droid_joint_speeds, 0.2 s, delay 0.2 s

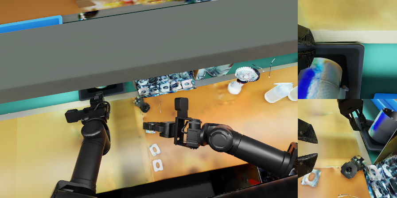R joints -14 -26 55 -91 -87 17 -23, 363 63 104, 40 60 -69, 3 -77 -64, 23. L joints -20 15 -26 -54 118 -12 23, 561 254 29, 64 1 -77, 77 1 64, 6. Camera 177 87 991, 32 -6 -95, -19 -98 0

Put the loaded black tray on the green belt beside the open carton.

[0.00, 0.00, 0.00, 0.00, 0.00, 0.00, 0.00, 0.75, -0.24, -0.11, -0.03, 0.48, 0.02, 0.13, -0.18, 1.00]
